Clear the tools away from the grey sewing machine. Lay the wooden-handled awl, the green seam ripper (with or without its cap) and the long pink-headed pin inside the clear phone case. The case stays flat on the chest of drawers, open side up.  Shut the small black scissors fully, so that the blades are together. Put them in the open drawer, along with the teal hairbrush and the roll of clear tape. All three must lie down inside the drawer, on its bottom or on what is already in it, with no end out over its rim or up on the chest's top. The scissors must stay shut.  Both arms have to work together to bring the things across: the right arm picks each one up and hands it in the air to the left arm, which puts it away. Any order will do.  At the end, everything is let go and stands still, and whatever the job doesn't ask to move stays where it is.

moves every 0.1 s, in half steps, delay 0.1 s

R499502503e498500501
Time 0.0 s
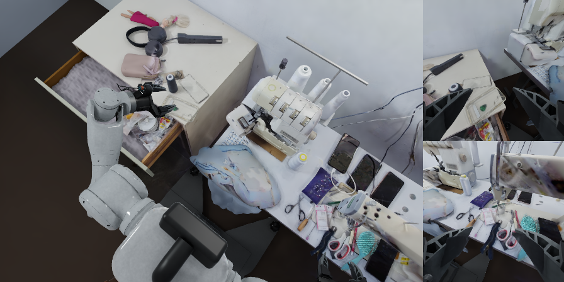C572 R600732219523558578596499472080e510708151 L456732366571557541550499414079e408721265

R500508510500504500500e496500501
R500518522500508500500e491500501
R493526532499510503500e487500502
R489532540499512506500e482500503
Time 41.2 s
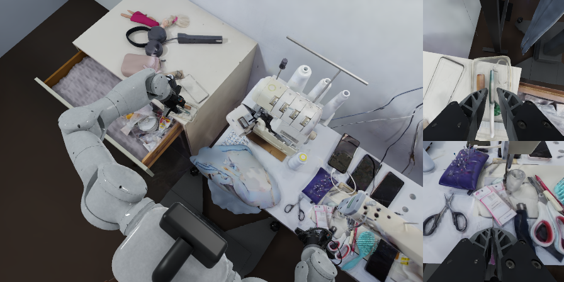C572 R594762240535582545579500439002e547685141 L463777373533594499458514411017e398683314

R469460526509498503499 L509450484502516499500
R464450557513496505499 L523436470502526496500
R462444575517492507499 L532432456501536497500
R461438588522490507499 L540430448501540497500
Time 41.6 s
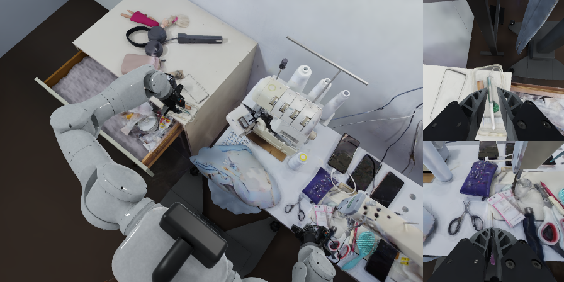C572 R587754248530580552581508441002e547686141 L466766366533594493443514419017e395678314

R460438586520490508499 L540430448503538498500
R458436587521488510499e535512527 L540430445505538497500
R458434587524486510499e542508529 L542428444505540497500
R456436584522486511499 L543426446505540494500
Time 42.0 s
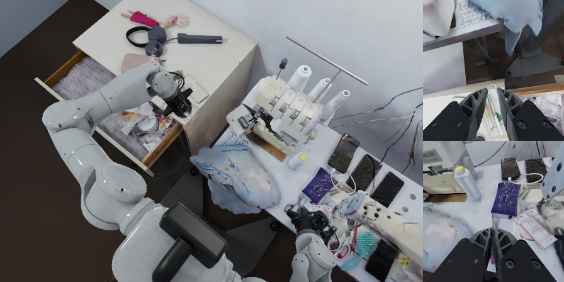C572 R578742264520573565583522450002e552690146 L474753354531594485423516438017e394673314

R452436585522486511499 L544426445509538492500
R451434583522486511499 L546428444509536489500
R447434581522484511499 L547428441511538488500
R445436575521484512499 L549430444513536486500
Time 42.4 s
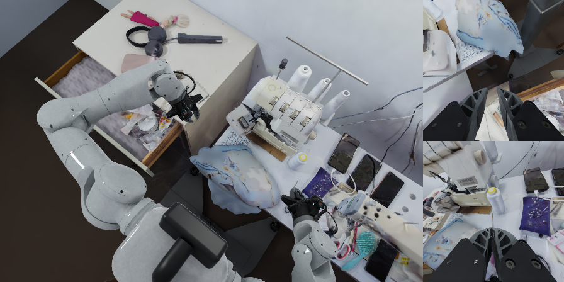C572 R568731280506565576585536462002e558694153 L482739343533593482411525462017e393670314

R444438570521486512499 L553432446513534484500
R445440565520488511499 L553434451514532481500
R444442563518488512499e519526548 L553436454515532480500
R443444559518486512499e517524549 L553438454515532480500
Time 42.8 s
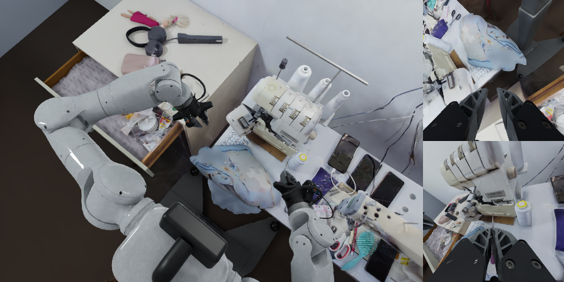C572 R556720292493555583584548476002e561700162 L493726332540590482409538486017e393669315

R447444556517488510499 L554438455517530479500
R447446554517488510499 L554440458517528479500
R448446551516488509499 L552440459516528477500
R449450545514488510499 L553442461517528476500e510498508
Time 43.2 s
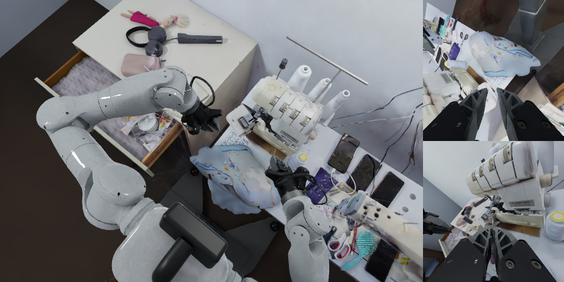C572 R547711301483546587582555486002e563704171 L502716324548586482414550506017e394670316

R449450545514488510499 L551444462517528476500e511500509
R450452544513488508499e510514554 L549446461516528477500
R449450543513488508499e510512554 L549446461515528475500
R451452541513490508499 L548444464516526474500
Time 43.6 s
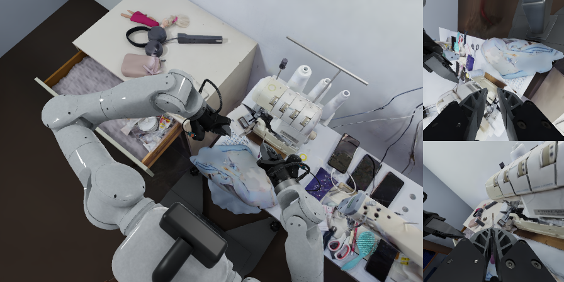C572 R536702311472536589579562500002e563709182 L513704316560578480429563531017e398671318

R451452541511490509499 L547446463516526474500
R461460535510492508499 L537458469512522479500
R469468526508494504499 L528468478510516486500
R483484514e508496519 L515482490506508491500
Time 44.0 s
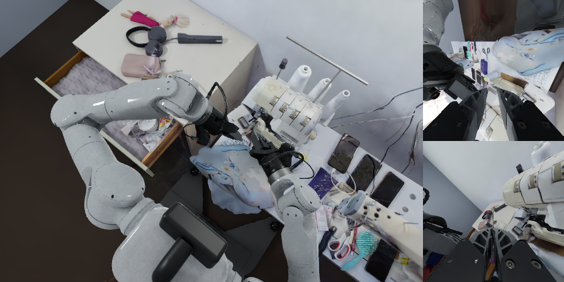C572 R529695317466529589575565508002e563711190 L521695309567570477444569546017e401674320

R493492505e509494506 L505492497
hold
hold
R498496501
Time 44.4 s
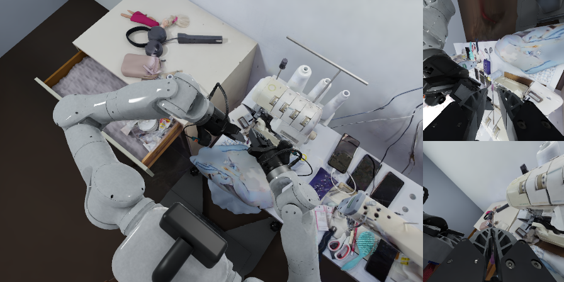C572 R528694318465529589575565508002e564711192 L522694309568569477446569548017e402675320

R498496501
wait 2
L509506499
L516512499
L518516497
L514514500
L510512498
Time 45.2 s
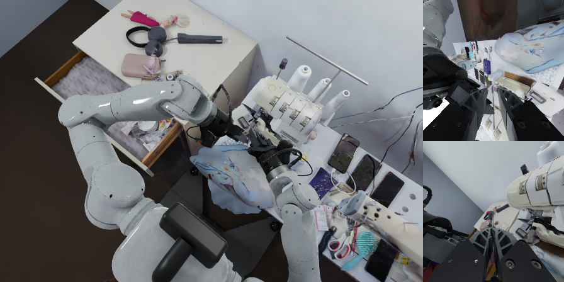C572 R528694318465529589575565509002e564711192 L525696309569569477447569549017e404677321

L508510497
L506508498
L506508498
L508510497
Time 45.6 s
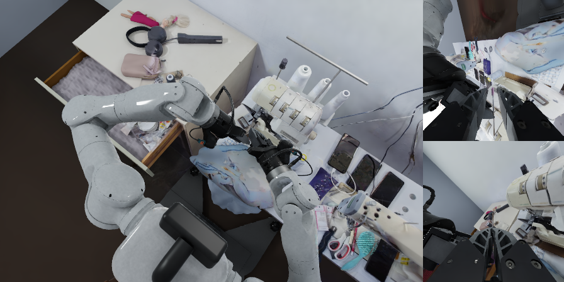C572 R528694318465529589575565508002e564711192 L526698308569569477447569549017e406678321

L508508497
L504506499
hold
hold
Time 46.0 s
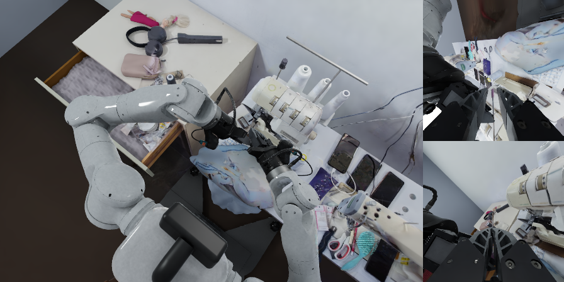C572 R528694318465529589575565508002e564711192 L527699308568569477446569549017e407679322

hold
L500500500498500501484
L500500500498500501484
L500500500500500500495
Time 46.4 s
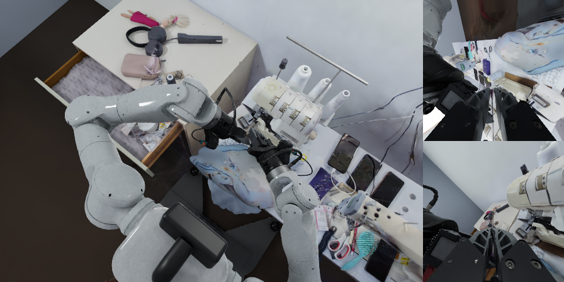C572 R528694318465529589575565508002e564711192 L527699308568569477446569548005e407679322

hold
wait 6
R500500500500500500540
R500500500500500500540
R500500500500500500538
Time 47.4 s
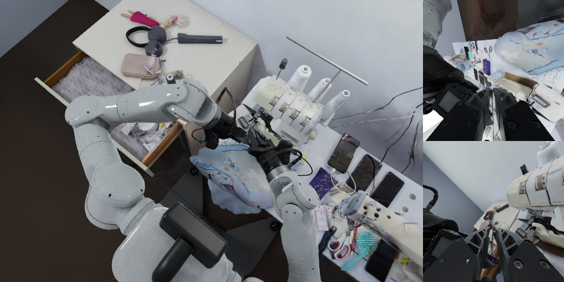C572 R528694318465529589575565508031e564711192 L527699308568569477446569548004e407679322

R500500500500500500518
R500500500500500500507
hold
hold
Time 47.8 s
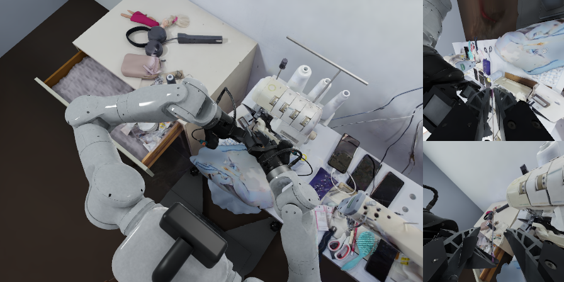C572 R528694318465529589575565508050e564711192 L527699308568569477446569548004e407679322

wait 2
R505496497
R508492494
R517484486
R525478480
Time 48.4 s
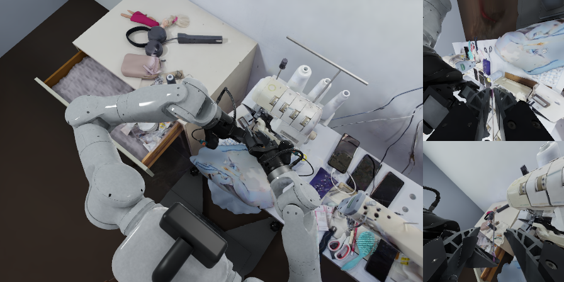C572 R528692317464528589574566509050e564710191 L527699308568569477446569548004e407679322

R535472473504504495500
R539470468507508493500e518472456
R522482480504506495500e514480468
R509498492
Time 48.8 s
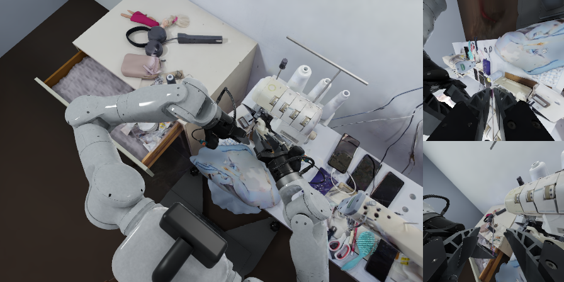C572 R535686312468527591577564508050e567707186 L527699308568569477446569548004e407679322

hold
hold
R509516496496504498500e499498491
R534554486485510493500e495496472
